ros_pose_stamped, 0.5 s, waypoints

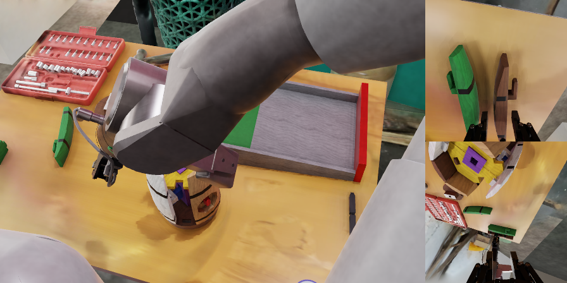R 332 53 252, 32 55 -77, -94 10 -33, 26. L 438 460 37, 18 -1 -98, -6 100 -2, 35. Camera 12 -202 725, 60 17 -78, 19 -98 -8
right_pose: {position: {x: 0.3321, y: 0.0530, z: 0.2521}, orientation: {x: -0.667, y: 0.665, z: 0.083, w: 0.327}}
right_gripper: {position: 0.0257}
left_pose: {position: {x: 0.4381, y: 0.4598, z: 0.0372}, orientation: {x: -0.031, y: 0.995, z: -0.006, w: 0.090}}
left_gripper: {position: 0.0350}

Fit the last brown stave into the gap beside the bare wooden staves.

right_pose: {position: {x: 0.3319, y: 0.0529, z: 0.2518}, orientation: {x: -0.667, y: 0.665, z: 0.083, w: 0.326}}
right_gripper: {position: 0.0262}
left_pose: {position: {x: 0.4386, y: 0.4597, z: 0.0305}, orientation: {x: -0.029, y: 0.996, z: -0.006, w: 0.087}}
left_gripper: {position: 0.0000}
